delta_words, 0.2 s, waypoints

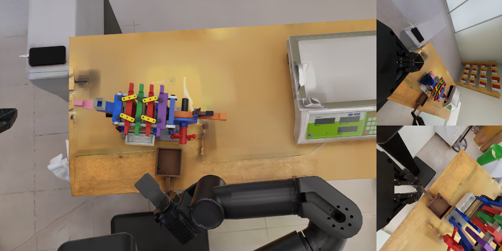R -69 1027 -10, -17 97 20, 74 -1 67, 18. L -454 814 204, 54 58 61, 75 0 -66, 0. Camera 1113, 0 98 21, 100 0 0

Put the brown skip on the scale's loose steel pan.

R right 50 up 4 away 6 tipaway 0 close 18 L tipaway 0
